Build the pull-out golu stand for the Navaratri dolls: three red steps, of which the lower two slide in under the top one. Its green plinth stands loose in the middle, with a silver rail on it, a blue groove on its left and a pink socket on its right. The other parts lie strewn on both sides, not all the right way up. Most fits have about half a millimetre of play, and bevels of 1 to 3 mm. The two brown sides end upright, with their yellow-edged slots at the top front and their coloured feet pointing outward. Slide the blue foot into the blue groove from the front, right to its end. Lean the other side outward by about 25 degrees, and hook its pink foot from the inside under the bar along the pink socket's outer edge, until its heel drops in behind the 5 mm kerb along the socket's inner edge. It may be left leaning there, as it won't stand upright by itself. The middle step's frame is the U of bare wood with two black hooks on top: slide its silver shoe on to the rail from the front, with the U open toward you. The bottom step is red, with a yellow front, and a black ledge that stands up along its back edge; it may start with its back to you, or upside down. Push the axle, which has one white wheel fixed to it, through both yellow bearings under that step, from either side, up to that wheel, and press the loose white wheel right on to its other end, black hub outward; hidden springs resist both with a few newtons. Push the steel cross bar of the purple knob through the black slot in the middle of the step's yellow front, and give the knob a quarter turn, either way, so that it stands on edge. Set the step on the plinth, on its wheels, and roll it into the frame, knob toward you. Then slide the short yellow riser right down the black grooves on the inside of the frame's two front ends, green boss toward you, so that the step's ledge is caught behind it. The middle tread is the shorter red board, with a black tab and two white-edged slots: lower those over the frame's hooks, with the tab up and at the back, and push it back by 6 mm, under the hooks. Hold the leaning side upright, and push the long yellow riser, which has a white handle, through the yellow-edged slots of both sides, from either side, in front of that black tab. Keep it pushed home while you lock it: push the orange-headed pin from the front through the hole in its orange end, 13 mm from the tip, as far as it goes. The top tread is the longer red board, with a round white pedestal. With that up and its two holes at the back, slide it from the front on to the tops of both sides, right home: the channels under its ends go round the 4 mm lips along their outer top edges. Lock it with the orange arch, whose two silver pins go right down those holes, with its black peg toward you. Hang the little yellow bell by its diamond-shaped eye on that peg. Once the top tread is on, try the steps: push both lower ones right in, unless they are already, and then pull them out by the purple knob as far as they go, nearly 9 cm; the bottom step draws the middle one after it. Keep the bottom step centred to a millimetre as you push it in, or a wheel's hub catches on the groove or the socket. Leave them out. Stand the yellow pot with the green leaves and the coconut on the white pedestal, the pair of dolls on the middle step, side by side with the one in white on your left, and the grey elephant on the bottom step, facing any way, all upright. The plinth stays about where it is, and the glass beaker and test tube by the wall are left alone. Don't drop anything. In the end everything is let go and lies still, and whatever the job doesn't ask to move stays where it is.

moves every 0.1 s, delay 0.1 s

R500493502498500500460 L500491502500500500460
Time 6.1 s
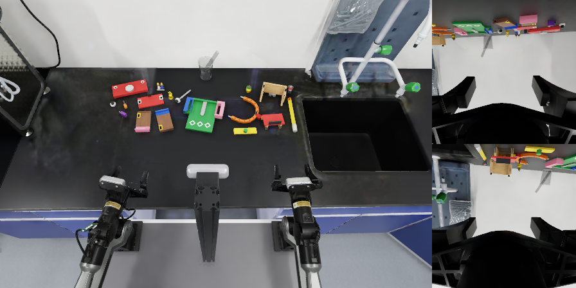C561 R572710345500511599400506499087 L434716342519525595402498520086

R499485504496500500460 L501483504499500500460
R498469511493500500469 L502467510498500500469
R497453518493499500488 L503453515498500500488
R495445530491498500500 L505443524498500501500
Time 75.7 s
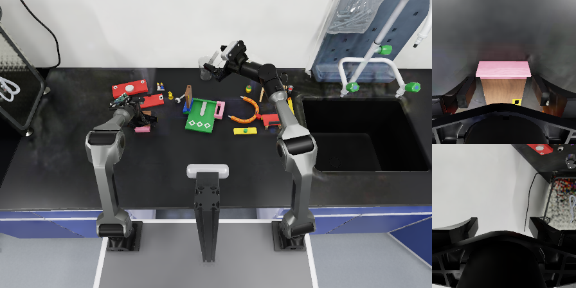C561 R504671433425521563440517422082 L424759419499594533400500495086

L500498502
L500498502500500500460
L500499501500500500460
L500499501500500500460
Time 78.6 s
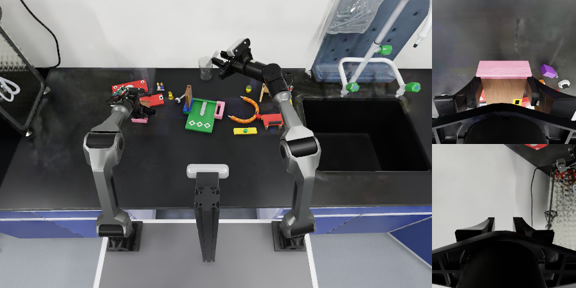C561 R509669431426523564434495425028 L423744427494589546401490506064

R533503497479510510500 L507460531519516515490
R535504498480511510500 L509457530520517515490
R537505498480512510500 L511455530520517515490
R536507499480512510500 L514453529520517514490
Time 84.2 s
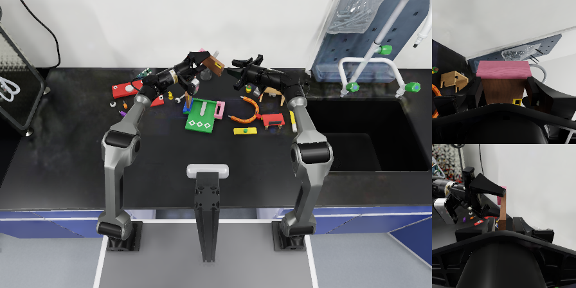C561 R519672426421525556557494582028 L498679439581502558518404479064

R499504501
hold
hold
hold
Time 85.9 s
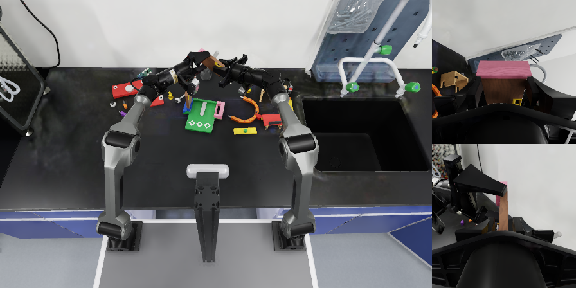C561 R506679435421525555557497582028 L498679439581502558518404479064

R495494506502501499500
R495493506503501499500
R497493504503502499500
R497492504502502499500
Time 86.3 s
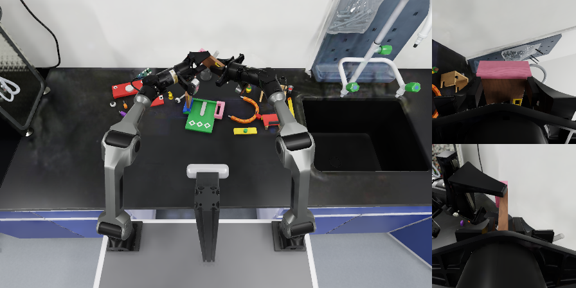C561 R504680437421526555556497583028 L498679439581502558518404479064

R497492505502502499500
R498491504
R500490502502502500500
R501488501503502500500
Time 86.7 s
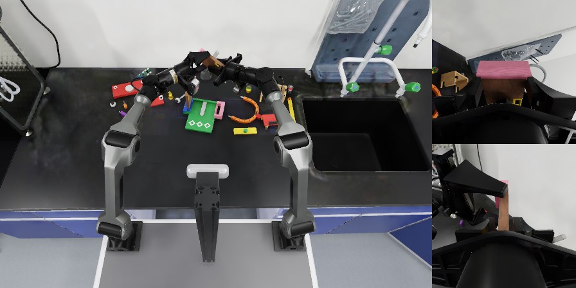C561 R502681438421526555556498583028 L498679439581502558518404479064

R502487501503502500472
R503488501503502500472
R502488500503502500487
R501488499503501500488
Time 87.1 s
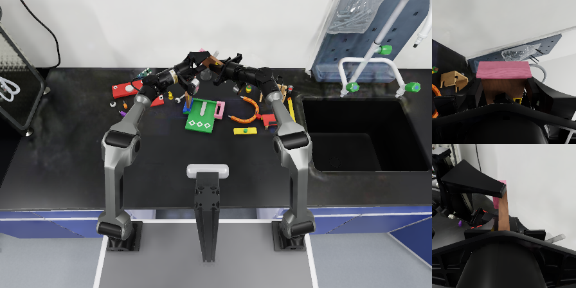C561 R503681438421526556557497582014 L498679439581502558518404479064

R502488499503501500488
R501489499
R501489499
R501490499
R501491499
R501492499
R501493499
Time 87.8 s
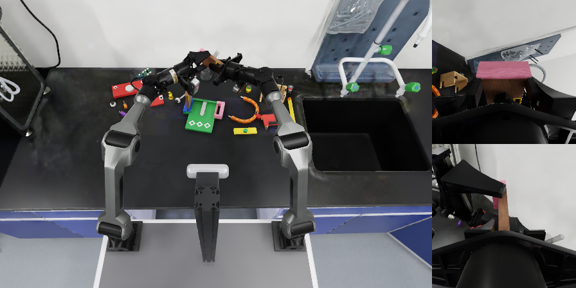C561 R503680438422526556558497582013 L498678439581502558518404479064

R501494499 L500502500
R501495500 L500503501
R501496500 L500504501
R501497500 L500504501
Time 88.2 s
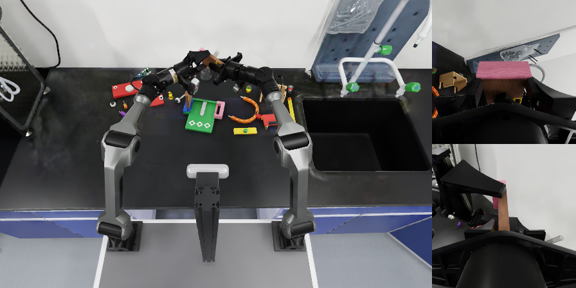C561 R503679438422525557558496581013 L498677439581501558517404478064

R501497500 L500504501
R501497500 L500504501
R501498500 L500503501
R501498500 L500503501
R501498500 L500503501
R501498500 L500503501
R501498500 L500503501
L500503501
L500502501
L500502501
L500502501
L500503501
L500503501
L500503501
L500503501499499500524
L499503501499499500524
L499503501499500500519
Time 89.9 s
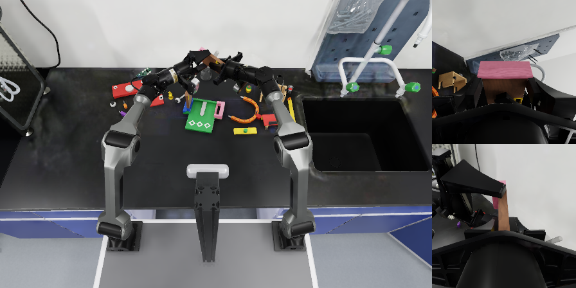C561 R503678438422525557558493581013 L498678439581502558517404479084

R498504500 L499499500
R498505500497500501490
R498504500497500501490
R498504500
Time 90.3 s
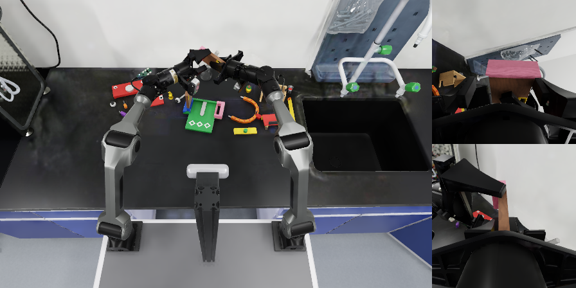C561 R503678438422525557558494581013 L498679439581502558517404480086

R498504500 L492498496
R498504500 L485498491
R499503501 L481495482
R502500502 L479490476502503501500
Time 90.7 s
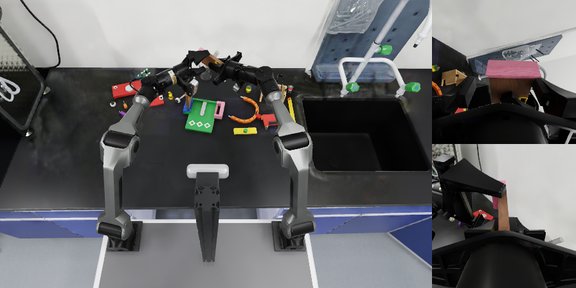C561 R502679437421526555556495583013 L496680438581503558518403481086

R507499505 L474480476503503501500
R508499506 L470470479504502499500
R504503503 L475467483505502499500
R496511499500498496490 L475463488505501498500
